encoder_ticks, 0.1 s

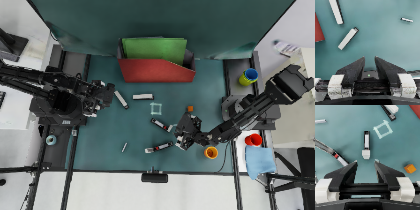R joints 37 -1 32 -47 52 93, -124 -104 138, 30 54 -79, 88 -48 0, 37. L joints -8 -36 41 0 69 0, -29 239 203, -3 -24 -97, -99 13 0, 20. Camera -268 -2 975, 30 -1 -95, 2 -100 1
2474,2034,2416,1518,2639,3106,37,1961,1642,2516,2053,2838,2045,20

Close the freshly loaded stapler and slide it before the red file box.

2449,2079,2415,1495,2604,3130,38,1961,1642,2516,2053,2838,2045,19
